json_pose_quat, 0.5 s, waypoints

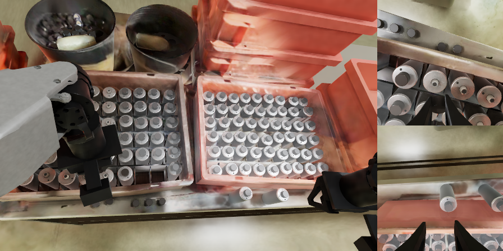R 397 -233 177, -7 1 -100, 16 99 0, 31. L 523 217 127, -22 -4 -97, -21 98 0, 13. Camera 392 141 602, 40 -24 -88, -14 -97 20
{"right": {"position": [0.397, -0.233, 0.177], "rotation": [0.033, -0.081, -0.996, -0.001], "gripper": 0.031}, "left": {"position": [0.523, 0.217, 0.127], "rotation": [0.113, 0.105, -0.988, 0.011], "gripper": 0.013}}

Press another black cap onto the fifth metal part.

{"right": {"gripper": 0.032}, "left": {"position": [0.523, 0.214, 0.120], "rotation": [0.114, 0.100, -0.988, 0.013], "gripper": 0.007}}
